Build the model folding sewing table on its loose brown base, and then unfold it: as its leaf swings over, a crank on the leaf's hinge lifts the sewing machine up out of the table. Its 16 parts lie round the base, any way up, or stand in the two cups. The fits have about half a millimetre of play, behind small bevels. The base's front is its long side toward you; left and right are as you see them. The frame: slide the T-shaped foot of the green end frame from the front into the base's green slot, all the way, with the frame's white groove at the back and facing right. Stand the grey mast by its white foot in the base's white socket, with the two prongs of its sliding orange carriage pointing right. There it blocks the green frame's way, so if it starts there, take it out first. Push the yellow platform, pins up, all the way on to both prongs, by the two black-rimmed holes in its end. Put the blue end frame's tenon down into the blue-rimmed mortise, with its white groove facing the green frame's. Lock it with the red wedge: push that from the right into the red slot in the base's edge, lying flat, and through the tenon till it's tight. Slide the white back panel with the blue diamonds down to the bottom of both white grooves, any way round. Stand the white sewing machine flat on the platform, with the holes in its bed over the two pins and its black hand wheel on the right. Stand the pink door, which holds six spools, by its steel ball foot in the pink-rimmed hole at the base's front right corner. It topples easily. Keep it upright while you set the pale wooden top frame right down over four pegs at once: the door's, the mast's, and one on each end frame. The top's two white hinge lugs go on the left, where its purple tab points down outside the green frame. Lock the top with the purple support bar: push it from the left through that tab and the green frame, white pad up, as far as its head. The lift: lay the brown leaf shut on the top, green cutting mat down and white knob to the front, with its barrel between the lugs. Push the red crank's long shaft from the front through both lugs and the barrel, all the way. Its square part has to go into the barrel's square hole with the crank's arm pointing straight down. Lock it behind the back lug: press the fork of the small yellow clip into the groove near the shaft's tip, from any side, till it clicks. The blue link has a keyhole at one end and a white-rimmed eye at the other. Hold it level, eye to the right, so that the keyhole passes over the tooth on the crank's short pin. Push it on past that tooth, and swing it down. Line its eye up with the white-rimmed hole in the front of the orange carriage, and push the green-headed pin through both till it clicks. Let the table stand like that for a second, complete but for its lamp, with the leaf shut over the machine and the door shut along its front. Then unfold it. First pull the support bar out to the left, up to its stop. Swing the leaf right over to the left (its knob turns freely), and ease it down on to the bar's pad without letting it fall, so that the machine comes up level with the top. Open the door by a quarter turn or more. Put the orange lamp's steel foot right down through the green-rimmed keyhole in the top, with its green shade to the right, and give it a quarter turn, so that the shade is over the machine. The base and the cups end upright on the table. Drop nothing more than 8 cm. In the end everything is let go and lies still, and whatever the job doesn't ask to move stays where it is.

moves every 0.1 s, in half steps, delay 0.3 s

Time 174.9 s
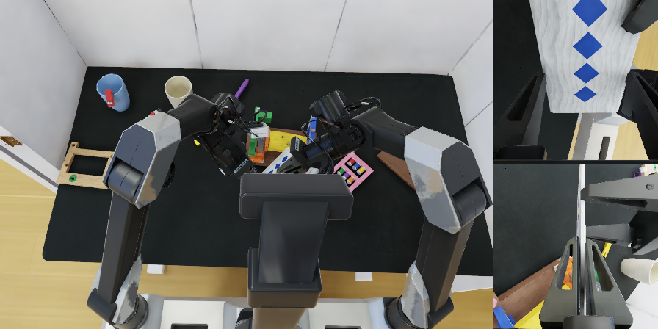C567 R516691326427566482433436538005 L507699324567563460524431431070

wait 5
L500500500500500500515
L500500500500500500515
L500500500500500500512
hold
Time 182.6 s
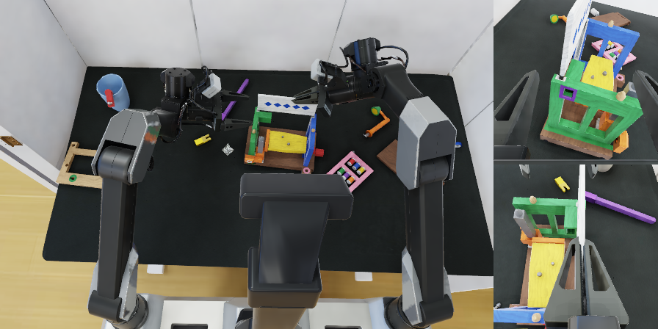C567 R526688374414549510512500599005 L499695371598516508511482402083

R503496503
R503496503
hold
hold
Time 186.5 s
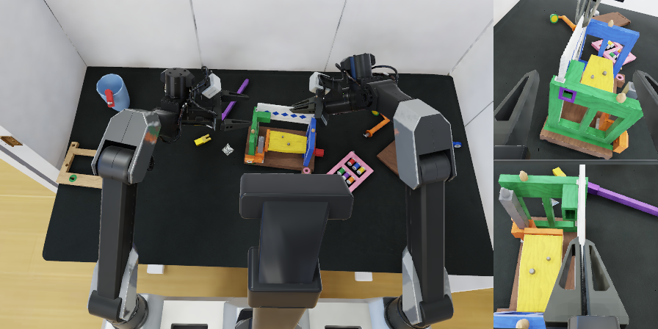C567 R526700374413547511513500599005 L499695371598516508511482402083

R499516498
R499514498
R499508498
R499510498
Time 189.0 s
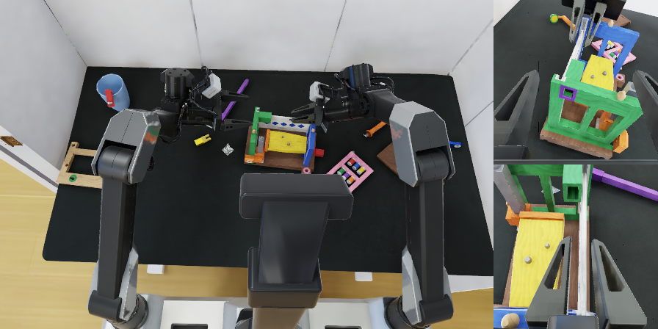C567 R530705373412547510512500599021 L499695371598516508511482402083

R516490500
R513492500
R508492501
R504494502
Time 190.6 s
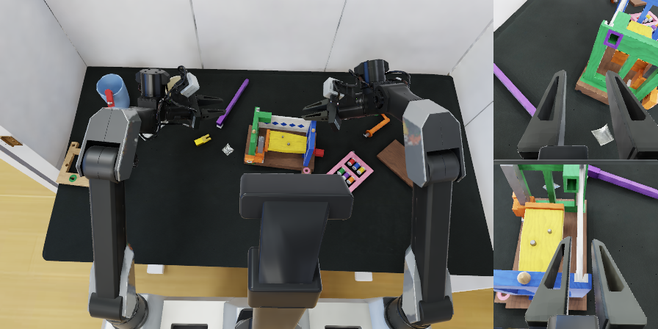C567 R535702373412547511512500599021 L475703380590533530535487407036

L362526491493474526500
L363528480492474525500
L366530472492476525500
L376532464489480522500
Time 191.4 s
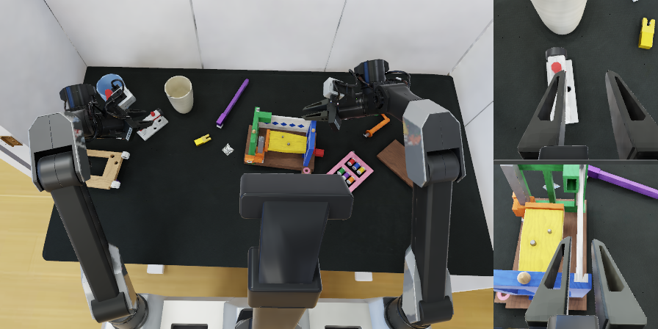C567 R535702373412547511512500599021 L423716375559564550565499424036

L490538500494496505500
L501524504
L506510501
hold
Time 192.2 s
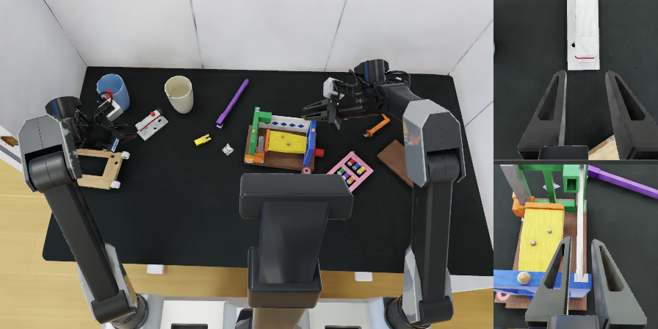C567 R535702373412547511512500599021 L414724373550571549571500429036

L518522513502502499500
L514520511
L510520510
L510516510
L509514508
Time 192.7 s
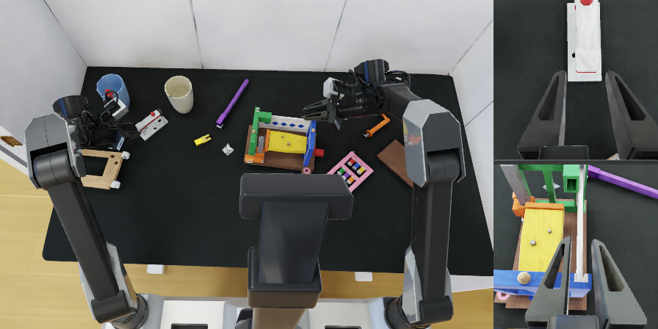C567 R535702373412547511512500599021 L417727375550571550571500429036

L506510508
L508510509
L506510511
L508510509
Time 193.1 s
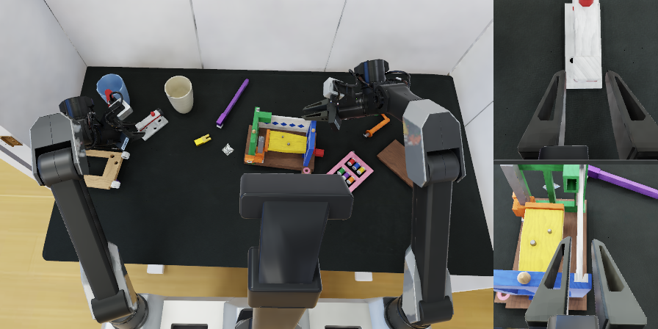C567 R535702373412547511512500599021 L418730376550571549570500429036

L503506507
L501502504
hold
hold
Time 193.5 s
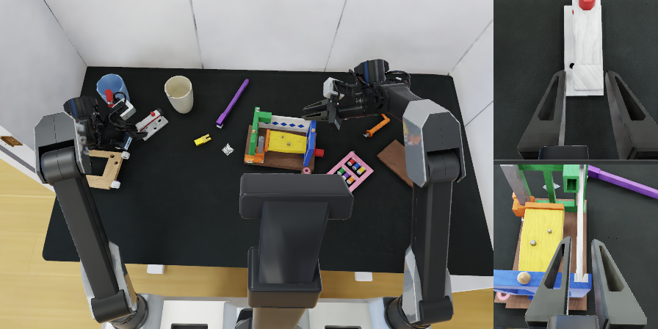C567 R535702373412547511512500599021 L420732378551571549570499429036

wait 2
L498498501501500502464
L500498500501500502464
L500498500500500500479
L500500500500500500481
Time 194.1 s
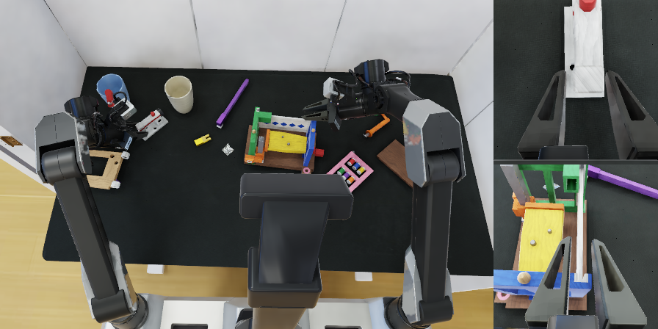C567 R535702373412547511512500599021 L420732378550571550570500429021

L502500499500500500481
L502500499500500500481
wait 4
R493498495489504499514 L500482500
R486498489479510499514 L497462500
R475488485468516498507 L507438499502502506490
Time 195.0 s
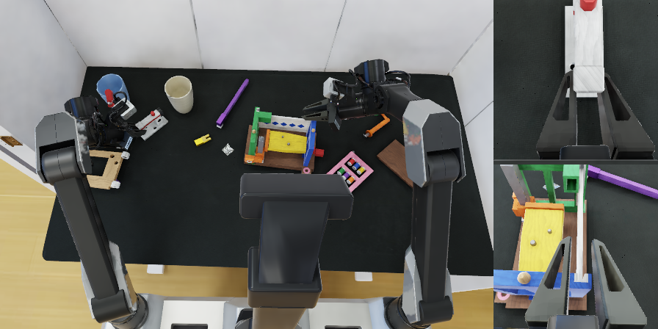C567 R535702373412547511512500599021 L419732378550571550570500429020

R466478481462520497500 L517422502504504512490
R461460480458524498500 L552422479500510523490
R458444480458530498500 L579428457498516535490
R455432480460532501500 L596434425492522535490
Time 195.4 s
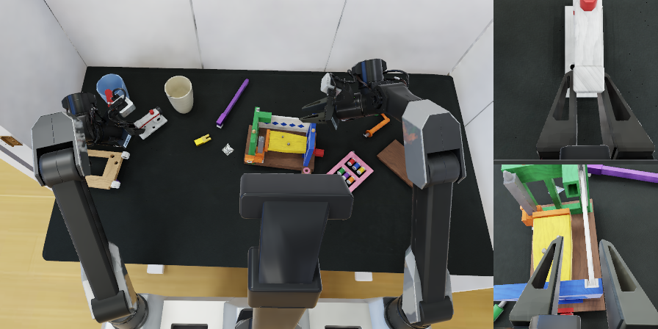C567 R532701371414550510525523594034 L421724376548574548570500429020

R454426478463532505500 L594440406488524533490
R458432477461534506500 L580448392484522528490
R460438473458534508500 L573452384484522521490
R466450468455532508500 L564460379480520516490
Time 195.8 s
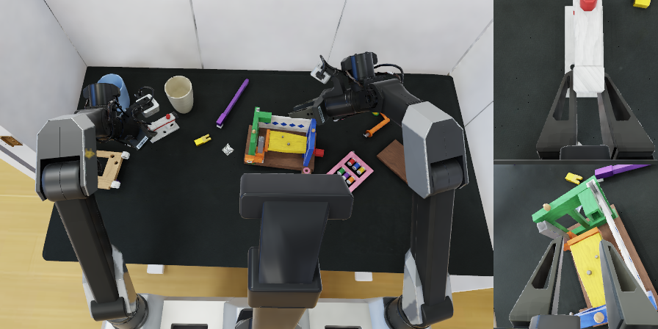C567 R523687367417554515548555569034 L438714360530589534558511419020

R472460466452532508500 L560462377477520513490
R477474462448532506500 L577468394483520504490
R480480462450532505500 L595474413488520494490
R483490460448530503500 L616484468507520487490
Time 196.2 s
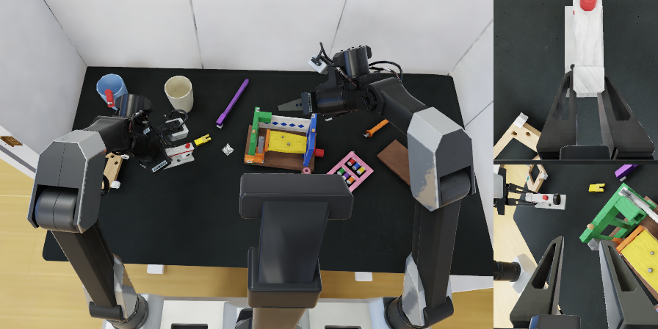C567 R518679362418554517557574536034 L449708339523596518547505412020

R485496459447530501500 L627492513521518481490
R487502459446530500500 L627490536531516478490
R489506458446530500500 L619490535532514479490
R492512458446530497500 L600486519529514485490
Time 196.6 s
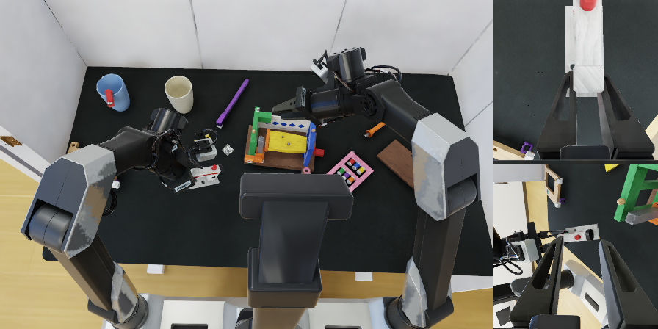C567 R515675355420558516557582490034 L471704331533593517537504407020

R493514457448530496500 L583482505524512488490
R493520457448532493500 L558482489517508492490
R495522455448532490500 L539482481509508495490
R494526458451528491500 L518488488504504499490
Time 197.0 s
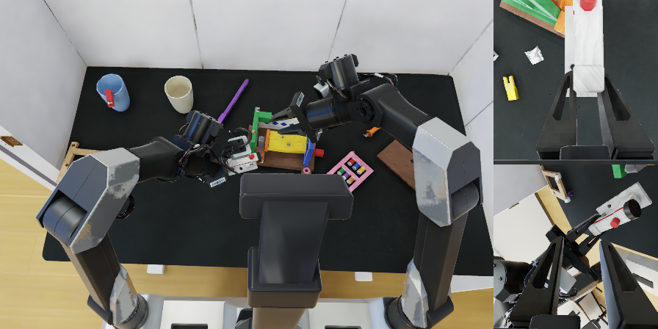C567 R513677347423563510549568446034 L491701336545583532531519407020

R494528461456526490500 L506492498
R494532467463524489500 L501496502
R490530469470520491500 L500496503
R487530477479512494500 L500496503
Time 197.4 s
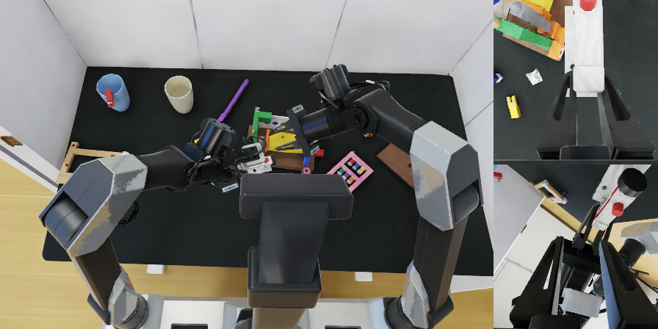C567 R513681340429570504536541416034 L496700334547581534528522407020

R483530485486506496500 L500496503
R487520493493504498500
R492512496
R497504500
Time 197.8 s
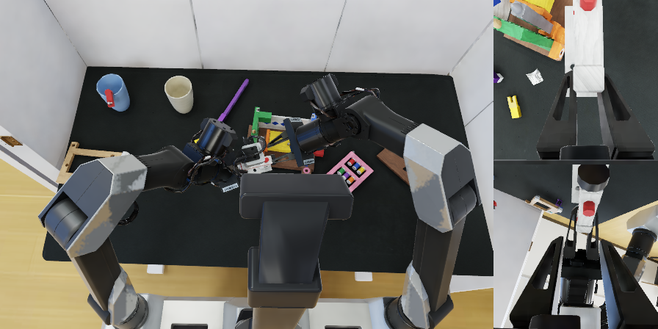C567 R511686336432573499528525407034 L496699334547581534528522407020

hold
hold
hold
R487518497
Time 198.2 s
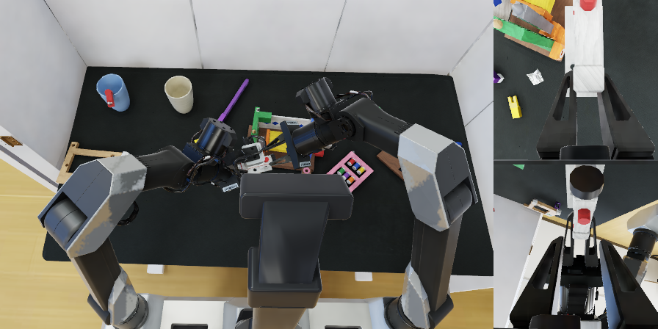C567 R509687336432573499527524407034 L496699334548581534528523407020

R479528496
R479530494
R483526495
R485520497
R486518499
R487516497
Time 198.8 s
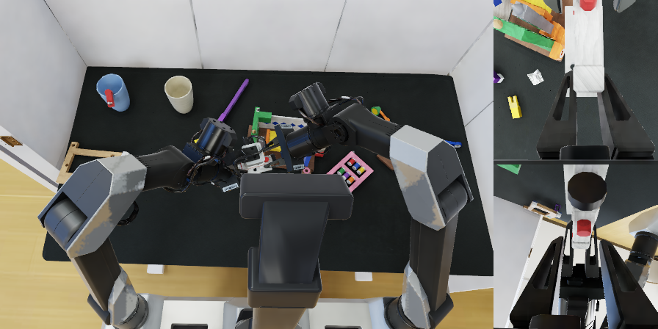C567 R506692335432573499527524407034 L496699334548581534528523407020

R490514498
R490514498
R489514499
R490514498
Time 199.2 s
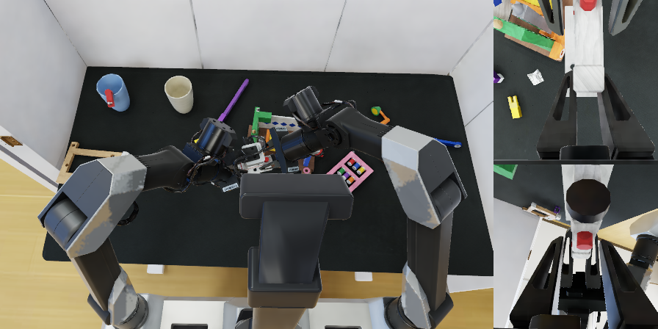C567 R504694335432573499527524407034 L496699334548581534528523407020

R493510498
R499506498
hold
hold
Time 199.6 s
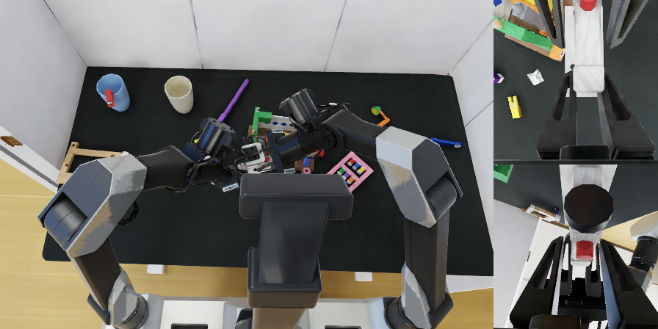C567 R502696335432573499527524407034 L496699334548581534528523407020

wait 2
R500502500497500500466
R500502500497500500466
R500502500499500498481
R500502500500500500483
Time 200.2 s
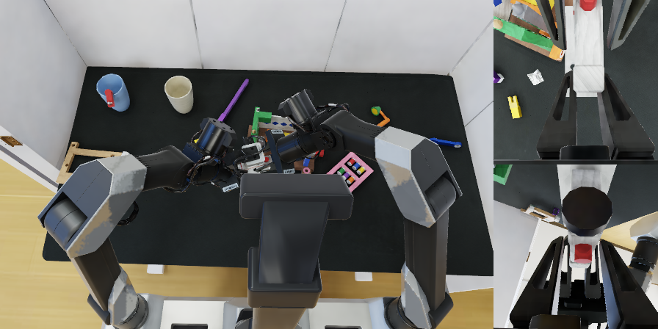C567 R502696335432573499527524407019 L496699334548581534528523407020

R500500500500500500483
R500500500500500500483
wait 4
L500500500500500500514
L500500500500500500514
L502500499500500500512
hold
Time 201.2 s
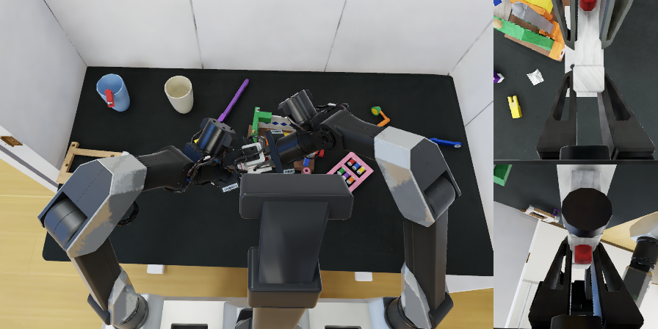C567 R502697335432574498527523407018 L496699334548581534528523407026

hold
hold
hold
hold
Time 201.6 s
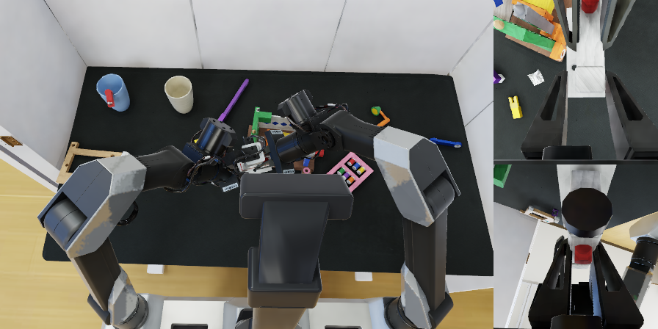C567 R502697335432574498528523407018 L496699333547581534528523407033

hold
L489482493
L477462485
L476452486
L480452488
L488470494
L494486499
L498496501
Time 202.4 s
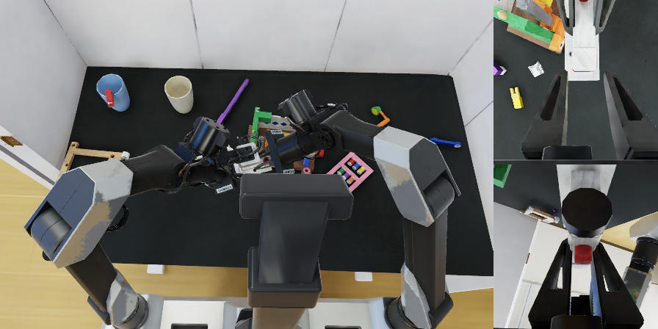C567 R502697335432574498528523407018 L492693330547582534528522407033

hold
hold
R510490512497504497490
R519482526495508494490
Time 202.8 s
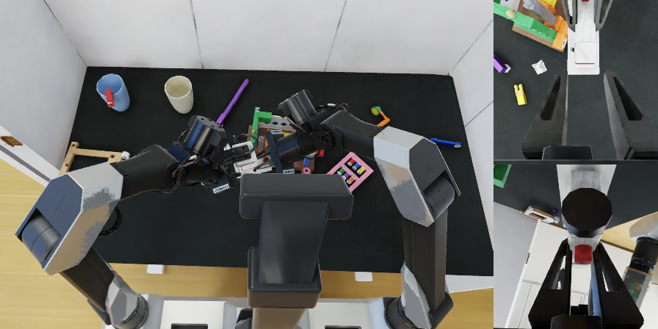C567 R502697335432574498528523407018 L492691330548581535529523407033

R525458531495510494490
R528440529496510495490
R536422522496508495490
R544414519498508494490
R554438531497514490490
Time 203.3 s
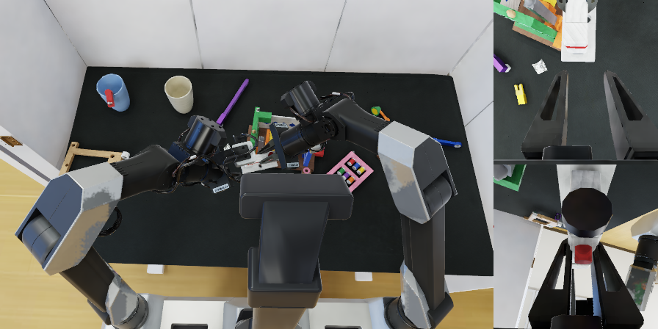C567 R507691338436577497524517404018 L491691330548581535529523407033

R558462543496522488490
R548526566491530489490
R534572580490532490490
R526598574487530490490
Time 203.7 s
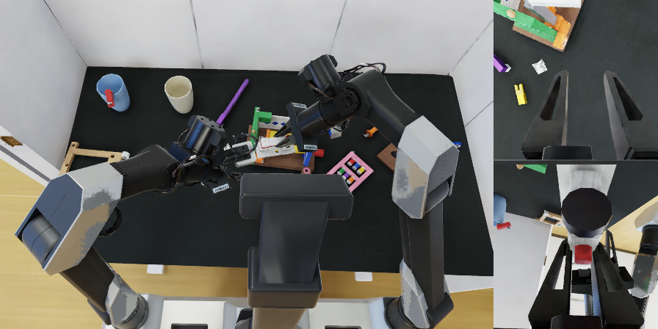C567 R518678345442581502513511402018 L491691330547581535529523407033

R521598560487526493490
R518580542490520498490
R515566531493516498490
R511550517494510499490
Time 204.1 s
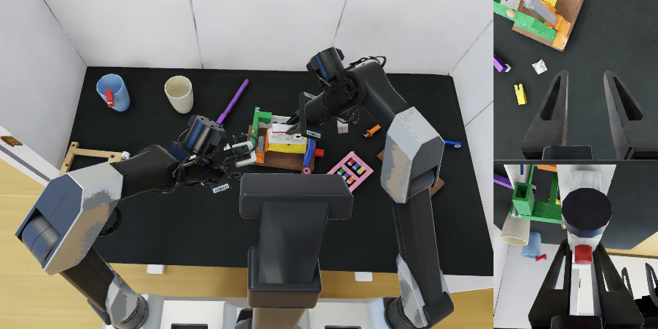C567 R522694357447585505496503400018 L491691330547581535529523407033

R504538512
R504522505
R500506503
hold
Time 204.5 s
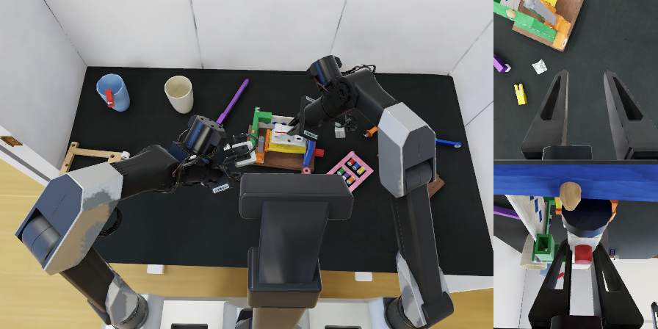C567 R524705361448585506488500401018 L491691330548581535529523407033

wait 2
L512508511506504498500
L524516520513508497500
L535530528522512498500
L544540532524514498500
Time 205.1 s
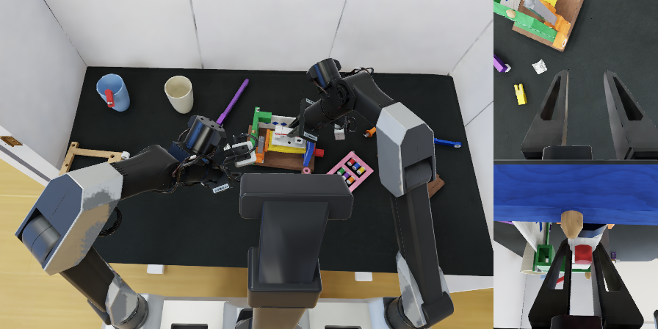C567 R524706361448585506488499401018 L493691332549579537527526407033

L551546531530516499500
L552550530534516498500
L549550522534516498500
L542548517534514501500
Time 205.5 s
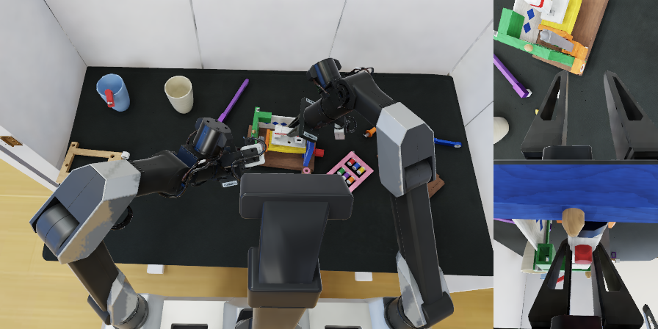C567 R524706361448585506488500401018 L502696340556568548519546413033

L536540510534512501500
L531536503531512500500
L522530498524508501500
L513524497518506501500
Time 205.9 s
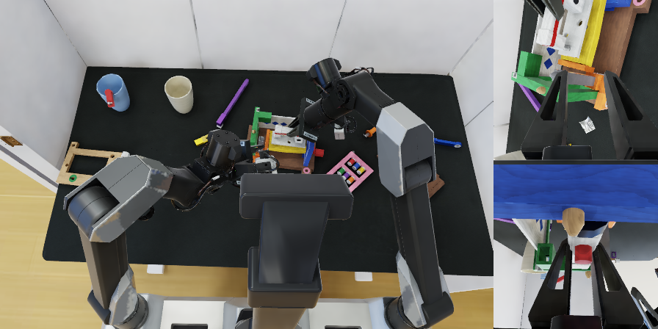C567 R524706361448585506488500401018 L510701344562552558512568427033

L509516495516504500500
L506514495511502501500
L506510495
L502506496
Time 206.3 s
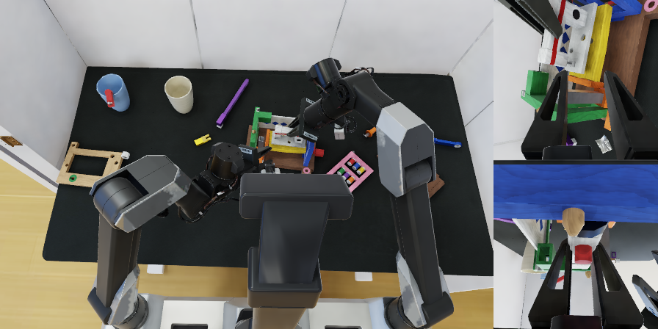C567 R524706361448585506488500401018 L512704344564544563509577437033

hold
hold
hold
R502504499
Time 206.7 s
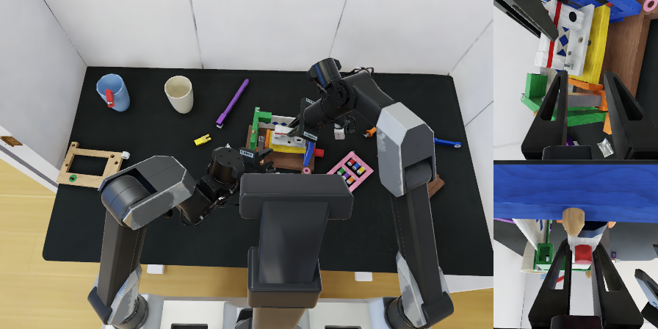C567 R524706361448585506488500401018 L513705344565543563509578438033

R502508499500502500490
R502510499
R500510497
R502512499
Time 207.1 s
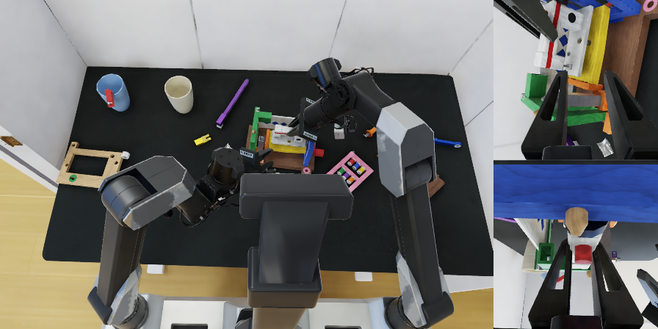C567 R524706362448585507487500401018 L513705344565543563509578438033

R502514499
R502508499
hold
hold
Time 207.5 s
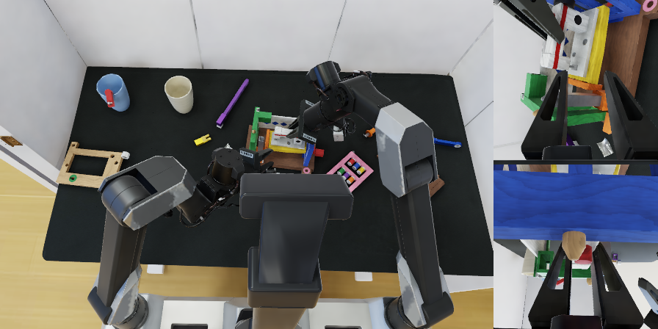C567 R524708362448585507487500401018 L513705344565543563509578438033

hold
R499502498499500498517
R499502498500500500517
R500502497500500500514
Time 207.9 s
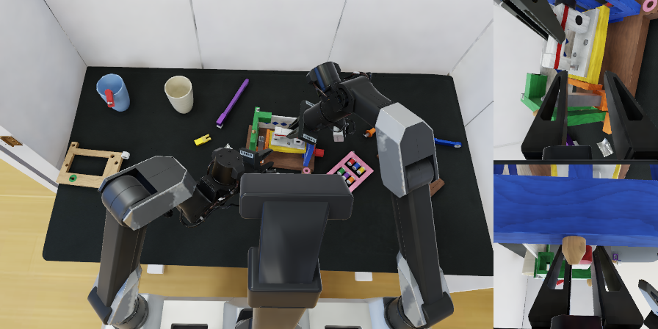C567 R524708362448585507487500401018 L513705344565543563509578438033

hold
hold
hold
hold
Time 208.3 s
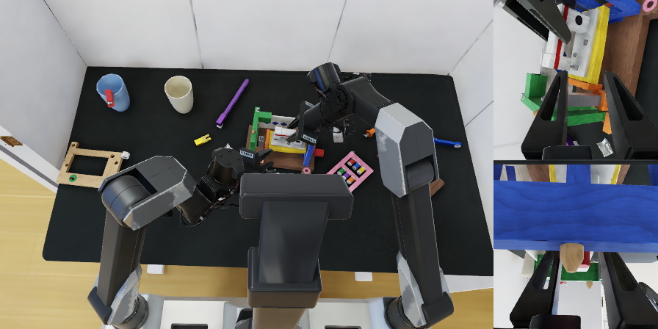C567 R524709361448585507487500401034 L513705344565543563509578438033

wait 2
R506490501
R512480498
R518468501
R524460501
R521464501
R517472499
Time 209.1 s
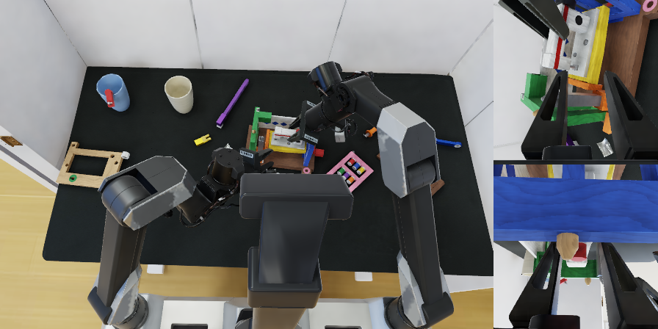C567 R527705361448585506487499401034 L513705344565543563509578438033

R510484500
R504494502
hold
hold
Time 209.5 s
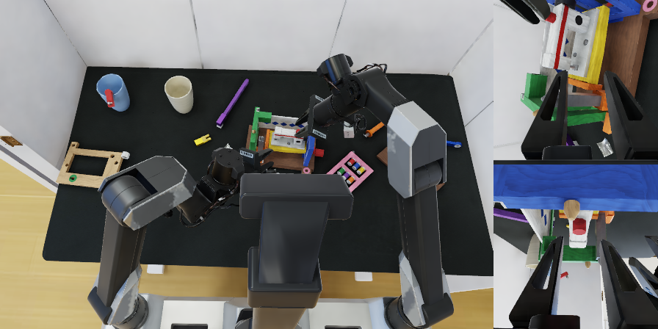C567 R529700361448585507486500401034 L513705344565543563509578438033

hold
hold
R505508491505492491540
R509514482509486482540
R511504460511476476540
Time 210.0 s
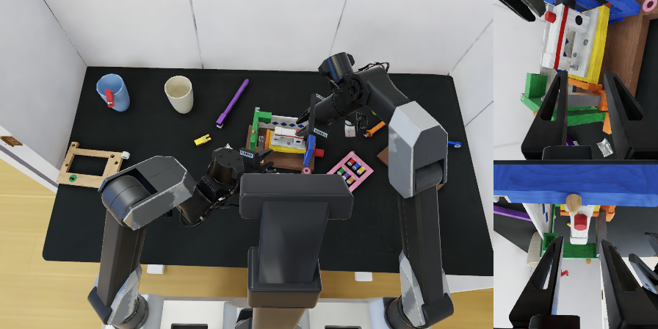C567 R530700361449586507487501401041 L513705344565543563509578438033

R511488440514468473527
R520474420516462472514
R531466411518454468500
R544474421519452466500
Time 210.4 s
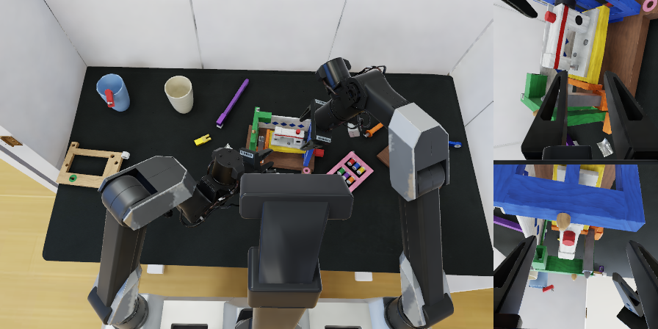C567 R534701353464593508507511401092 L513705344565543563509578438033

R553484429519454466500
R565512453520458464500
R573532472521460460500
R579562496519472454500
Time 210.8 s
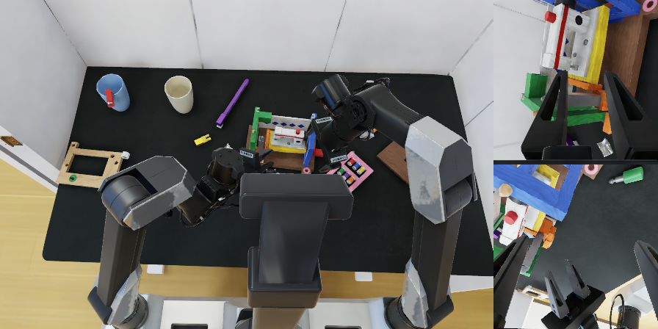C567 R542697340482598511539518409094 L513705344565543563509578438033

R582584509517480448500
R572592516514488450500
R564592515510496456500
R548580515508498465500
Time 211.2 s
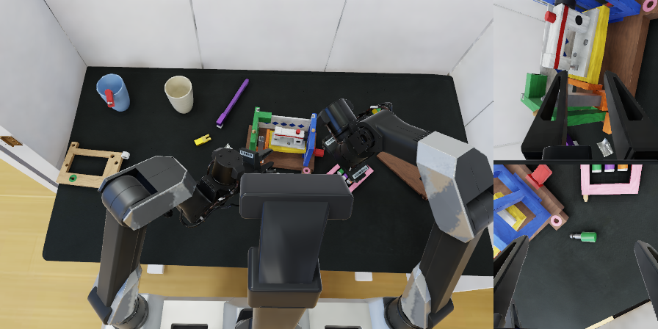C567 R558706339511596527564514425094 L513705344565543563509578438033

R537570511507500474500
R526552510503500485500
R518540506499500493500
R509520505
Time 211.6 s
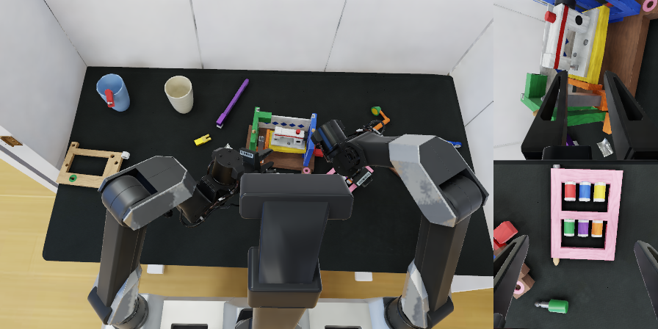C567 R568722343534587535568503426094 L513705344565543563509578438033

R504508502
hold
hold
R506516508
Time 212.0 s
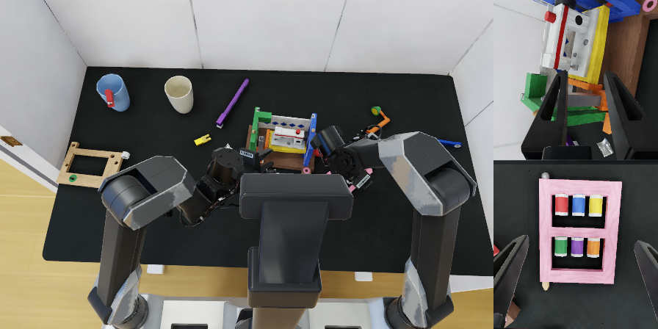C567 R570727344537587534568500426094 L513705344565543563509578438033

R510530512
R511532507
R511526504
R509520505
R509518505
